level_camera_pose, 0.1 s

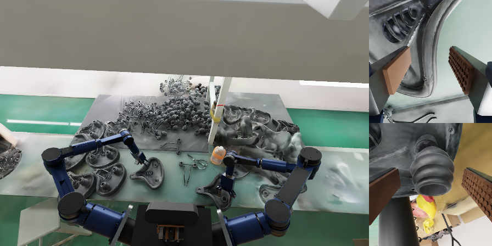R 300 1136 242, -6 81 -58, 78 -33 -54, 69. L -279 1140 483, 13 99 -4, -88 13 46, 46. Camera 1224, 2 79 62, 100 -3 0
R575784311494581442578467446069 L430785371513599496412513546046

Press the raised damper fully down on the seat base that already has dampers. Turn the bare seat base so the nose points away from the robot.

R575787308494581442578467446059 L431789370512599495412513546044
